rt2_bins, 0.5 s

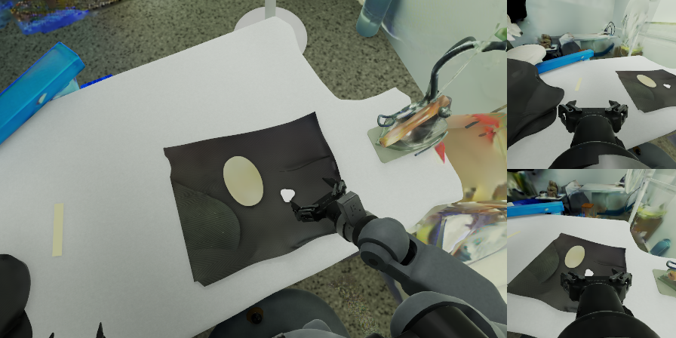R 351 -260 120, 70 10 -71, 13 -99 0, 102. L 295 352 178, 77 -21 -60, -27 -96 -1, 102. Camera 159 -12 1159, 28 -14 -95, -45 -89 0

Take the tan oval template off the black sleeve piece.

0 160 180 94 126 151 107 0 128 128 128 128 128 128 0
